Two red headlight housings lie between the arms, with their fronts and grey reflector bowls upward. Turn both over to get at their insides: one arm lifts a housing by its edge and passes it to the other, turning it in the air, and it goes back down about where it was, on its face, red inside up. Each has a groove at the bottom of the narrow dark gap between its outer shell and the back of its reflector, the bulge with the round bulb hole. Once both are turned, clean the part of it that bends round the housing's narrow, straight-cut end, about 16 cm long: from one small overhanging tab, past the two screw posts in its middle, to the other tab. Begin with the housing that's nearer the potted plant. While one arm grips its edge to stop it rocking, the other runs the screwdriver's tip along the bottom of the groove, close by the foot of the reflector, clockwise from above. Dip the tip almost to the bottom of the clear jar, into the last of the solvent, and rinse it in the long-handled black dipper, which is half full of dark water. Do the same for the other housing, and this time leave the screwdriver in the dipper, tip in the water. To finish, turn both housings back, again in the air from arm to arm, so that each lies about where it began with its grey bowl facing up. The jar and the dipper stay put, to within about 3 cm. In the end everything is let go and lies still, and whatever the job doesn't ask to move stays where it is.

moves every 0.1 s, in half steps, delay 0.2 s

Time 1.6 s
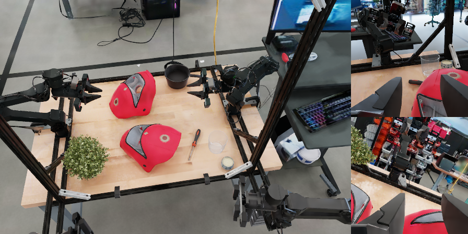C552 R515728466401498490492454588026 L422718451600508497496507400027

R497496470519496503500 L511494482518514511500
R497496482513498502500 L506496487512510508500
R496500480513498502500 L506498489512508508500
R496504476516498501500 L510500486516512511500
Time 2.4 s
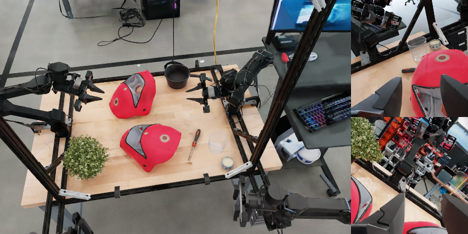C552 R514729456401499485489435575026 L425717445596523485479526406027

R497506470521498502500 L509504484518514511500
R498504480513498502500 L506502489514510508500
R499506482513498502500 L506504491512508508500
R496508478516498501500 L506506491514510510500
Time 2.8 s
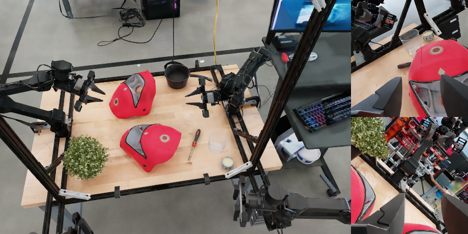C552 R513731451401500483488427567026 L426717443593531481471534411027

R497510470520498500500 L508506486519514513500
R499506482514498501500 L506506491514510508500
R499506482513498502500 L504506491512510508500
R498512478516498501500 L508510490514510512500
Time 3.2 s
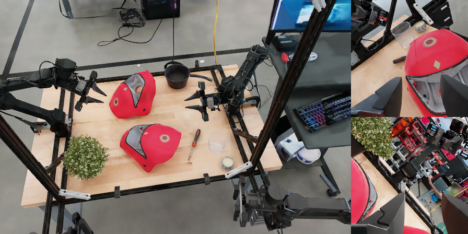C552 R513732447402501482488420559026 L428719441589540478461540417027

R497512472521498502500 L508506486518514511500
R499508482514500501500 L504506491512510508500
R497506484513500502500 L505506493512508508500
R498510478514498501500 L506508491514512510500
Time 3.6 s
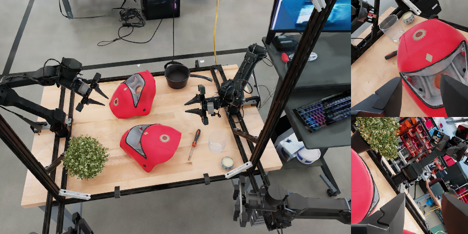C552 R512734443402502480488414549026 L429720439584548476453545424027

R497512474519498503500 L506508489518514511500
R499508482513498502500 L505508493514508508500
R499508482513498502500 L504506491512510508500
R498512478516498501500 L504508491514512510500
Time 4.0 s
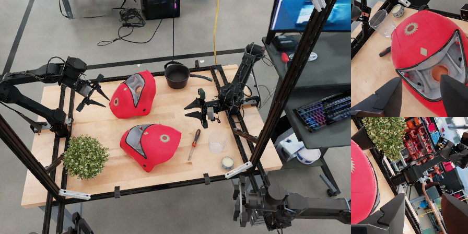C552 R512737439402503479489409540026 L430721437579555474444548433027

R497514472521498502500 L506508489516514511500
R497510482514500501500 L504506491512510508500
R499510482513498502500 L505506493512508508500
R498514478514498501500 L506508491514512510500
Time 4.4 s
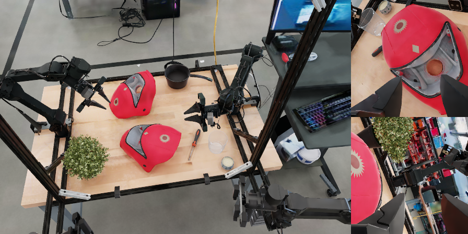C552 R512739434402504478489405529026 L431722435573562473436550442027

R497514474519498503500 L508508488516514511500
R498510480514498501500 L504506491512510508500
R499512482514498501500 L504506491512510508500
R496514480515498503500 L506506491514512510500
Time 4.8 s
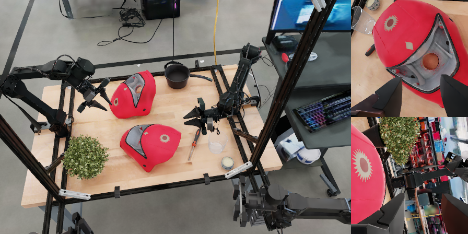C552 R511742430403506477490402519026 L432723434567569474429551452027

R498516476519498503500 L506508489516514511500
R498512480514500501500 L504506491514510508500
R498514480513500502500 L504506491512510508500
R498518478515498503500 L506506489514512510500
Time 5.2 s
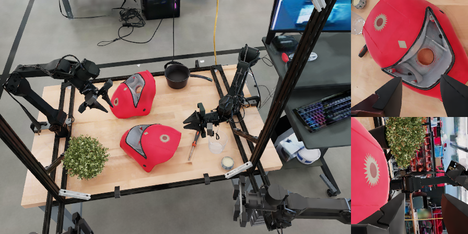C552 R511745426403507476491401508026 L433724432561576476422550462027

R498518476519498503500 L506508489516514509500
R496514480516498501500 L504506491514512508500
R499516482514498501500 L504506491512510508500
R498520480515498503500 L506506491512512510500
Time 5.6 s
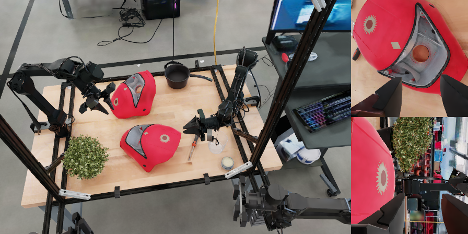C552 R511748422403508476493400497026 L434725430554581479417549474027

R498520478517498503500 L506508489514514510500
R498516480514498501500 L506506491514512508500
R498518480514498501500 L506506489514512508500
R498520480514498501500 L506506491514510508500
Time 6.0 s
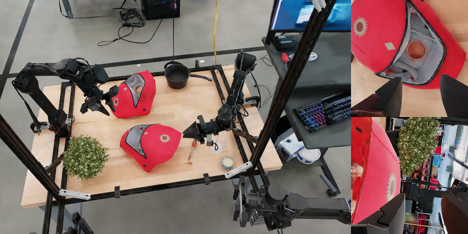C552 R510752419403509475494401486026 L436726428548586481412545485027

R498520480515498503500 L504508491514510508500
R499518484515498503500 L504506491512510508500
R500512490511498502500 L503504493509508506500
R500512490508498501500 L503504493507508505500
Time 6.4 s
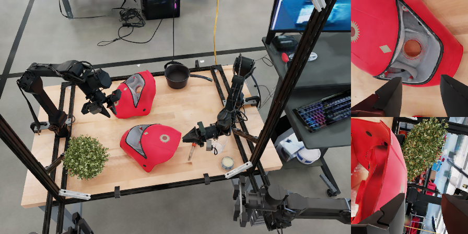C552 R510756415404510475496403477026 L437727426542590486409542495027

R500514488508498501500 L501504494507508505500
R500514488508498501500 L501504496507508505500
R498510490508500501500 L501504496507506503500
R500510490509500503500 L503504495507506503500
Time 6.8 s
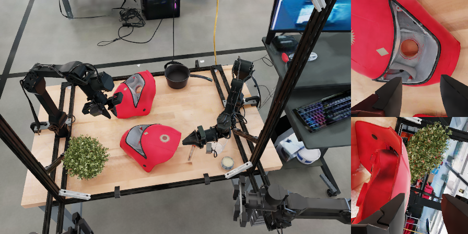C552 R510759413404511474497404471026 L437728425538592488408539502027

R501510492507498503500 L503504495507506503500
R501510492506498501500 L501504494505504503500
R499506492506500501500 L501504496505504503500
R499506494
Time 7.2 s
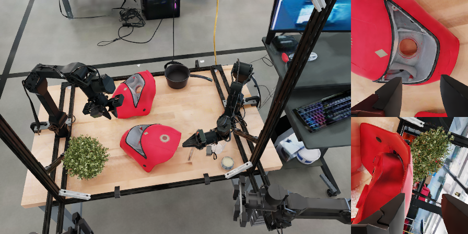C552 R510760412404511474498406466026 L438728424537593491407537506027

R499506496504500501500 L500502498505504503500
R501508496504498499500 L502502498
R501508494504498499500 L502504498505504503500
R501508494506498501500 L501502496
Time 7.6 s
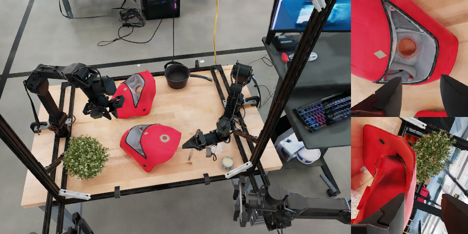C552 R510762411404511474499407464026 L438728423535593492407535509027

R501508494506500501500 L501502496504504501500
R501508494504500501500 L501502496504504501500
R501508494504500501500 L502504498505504503500
R499508494504498501500 L500504498503504504500
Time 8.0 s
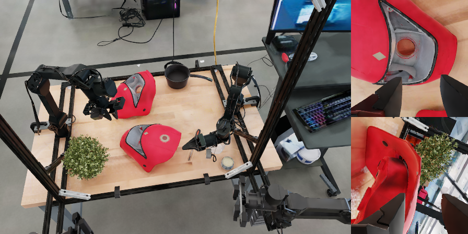C552 R510764409404512474499408460026 L438729423534594494407534512027

R499504494
R501502496
hold
hold
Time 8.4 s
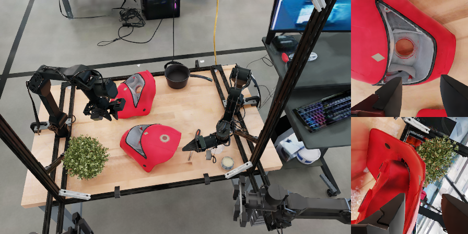C552 R510765409404512474500409458026 L438729423532594495407533514027

hold
R469500487
R411502471
R391502471498500502500
R438500485
R487502496
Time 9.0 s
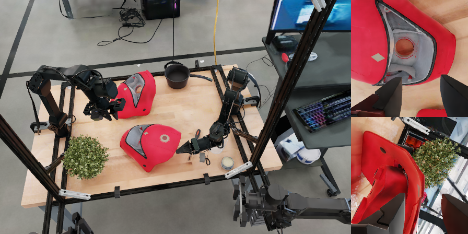C552 R496766405404512474500409459026 L438729423532594495407533514027

hold
hold
hold
hold
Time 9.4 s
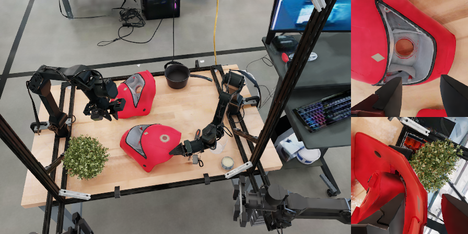C552 R495766404404512473500409459026 L438729422532594495407533514027

hold
R498502500500500500473
R500500500500500500473
R500500500500500500486
R500500500500500500493
R500500500500500500493
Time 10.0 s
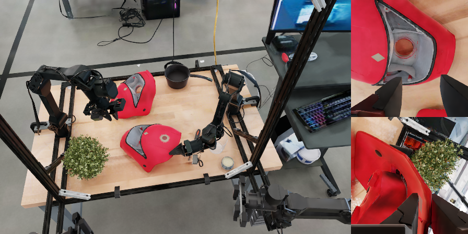C552 R495766404404512473500409459007 L438729422532594495407533514027

R500500500500500500493
R500482500
R500460500498500502493
R497438505493500497493
R493426507489502494493
R490428512481504485494
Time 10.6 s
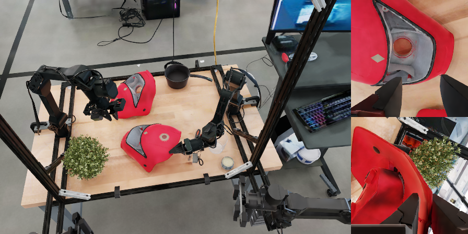C552 R495760404404512473500409459007 L438729422532594495407533514027

R486434515476504480494
R483438519471504477494
R482442522471504477494
R484444521471504477494
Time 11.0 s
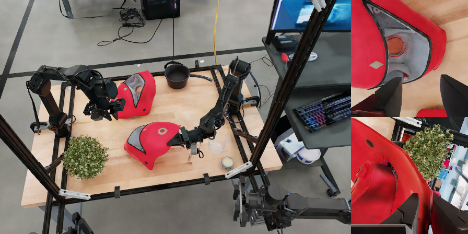C552 R492747407406521474486404474007 L438729422532594495407533514027

R486442521471504475494
R487442521473502474494
R486442521473502474494
R486440521471502477494
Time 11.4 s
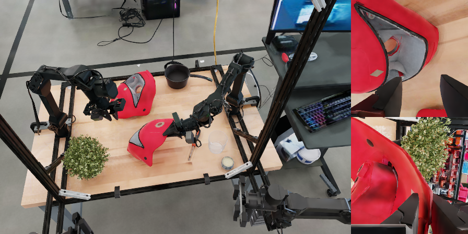C552 R489737411409533473468406494007 L438729422532594495407533514027

R486440521471502477494
R485440519471502477494
R487444519471502475494
R487446519471502475494
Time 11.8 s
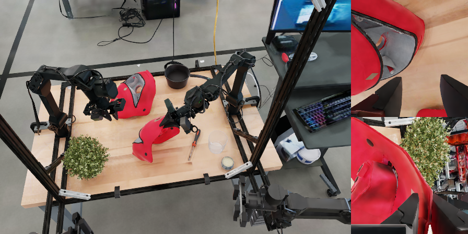C552 R486727415416543468451414512007 L438729422532595495407533514027

R487448519471502475494
R487450519471502477494
R489450518471504477494
R491456518476504480494
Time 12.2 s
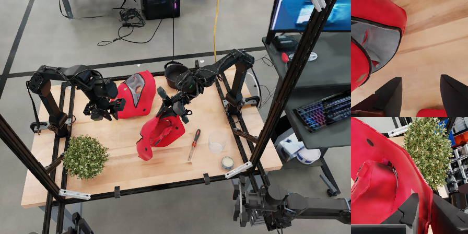C552 R483717419423551462437428530007 L438729423532595495407533514027

R495462515478502482494
R497478509488500490494
R500490502
R502496498
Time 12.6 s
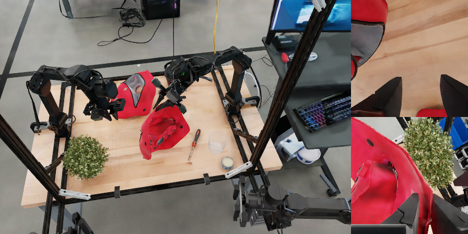C552 R482711422429555457430443542007 L438729423532595495407533514027

R500494500
R500494500
R500494500
R500496498
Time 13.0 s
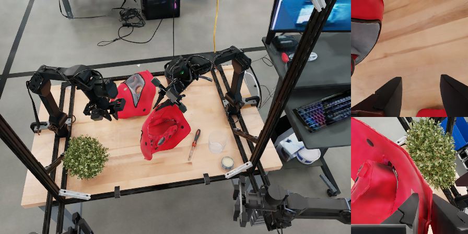C552 R482711422429555457430442541007 L438729423532595495407533514027

hold
hold
hold
hold
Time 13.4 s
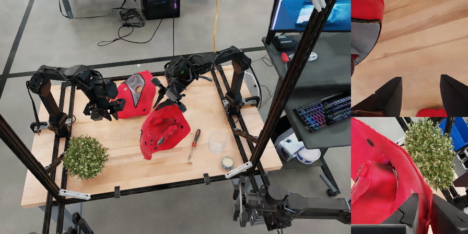C552 R481711422429555457430442542007 L438729423532595495407533514027

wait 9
R496504503497502496494
R482514511490506488494
R461530521481514473494
R445540534470522461494
R437550546463528452494
R433556559457532445494
R433556569453536442494
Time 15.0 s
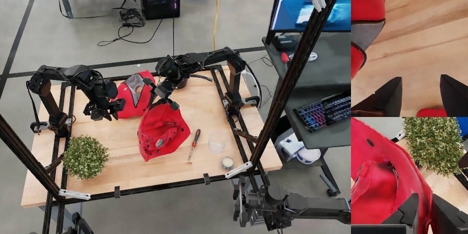C552 R472718429436563456427469561007 L438729423532595495407533514027

R440554572451538444494
R450550572453538445494
R461540564459532455494
R471530552467526463494
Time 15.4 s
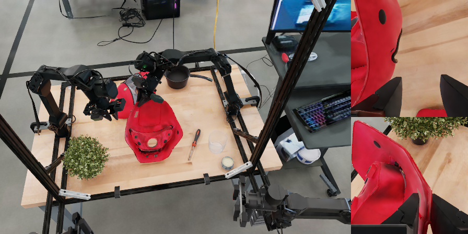C552 R460729443449571451445518582006 L438729423532595495407533514027

R484518533480516477494
R496508511490506492494
hold
hold
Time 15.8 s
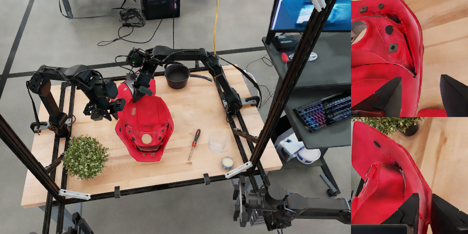C552 R456733451455571447461538584006 L438729423532595495407533514027

hold
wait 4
L504506513504506499500
L510514543512518498500
L507516552514520497500
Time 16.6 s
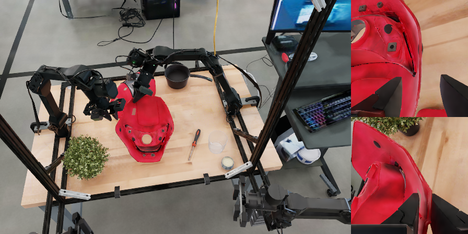C552 R456733450454571446461539584006 L438730423532595495407532515027

L503508530508512499500
L499500506
hold
hold
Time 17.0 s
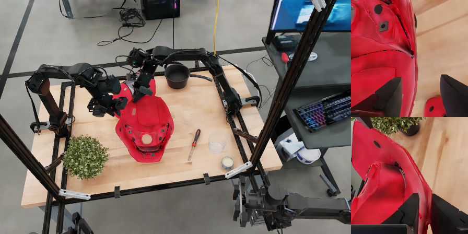C552 R456733450454571446461539584006 L439732430533595498409532527027

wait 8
L508516499
L522550496
L530582497
L524572498
L512536498
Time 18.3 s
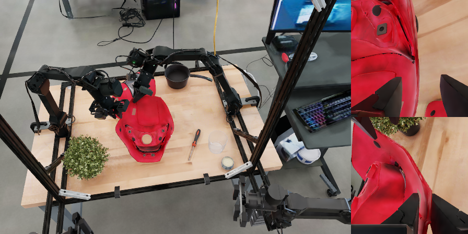C552 R456733450454571446461539584006 L442740429533594497409532526027

L502508500
hold
hold
hold
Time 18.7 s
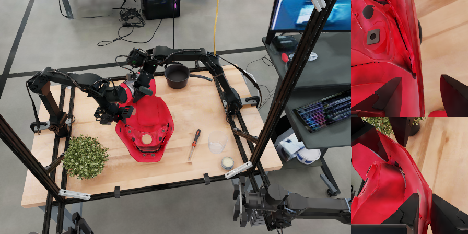C552 R456733450454571446461539584006 L444744429533594497409532526027

hold
L500500500500500500473
L500500500500500500473
L500500500500500500486
L498502500500500500494
L500500498500500500494
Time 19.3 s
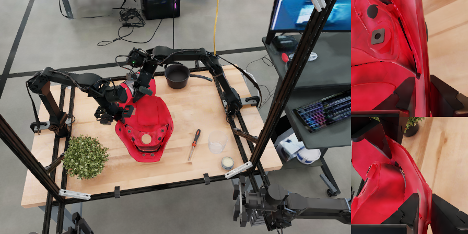C552 R456733451454571446461538584006 L444744429533594498409533526007

L500502498500500500494
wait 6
R500504500502500498520
R498508502502500498520
R508494513502500498516
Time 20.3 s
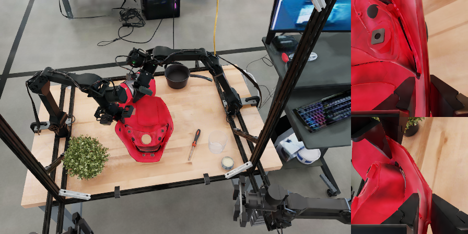C552 R456733450454571446461539584009 L444744429533594498409533526007

R514484524 L502494502
R527468536 L504494501
R535460545
R540478554498496502500
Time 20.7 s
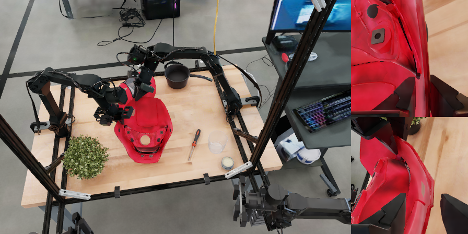C552 R459728453455571446461539583025 L443745429532595498409531526007

R541496558495492505500
R539522558491488506500
R539534556491488508500
R538542552489488508500
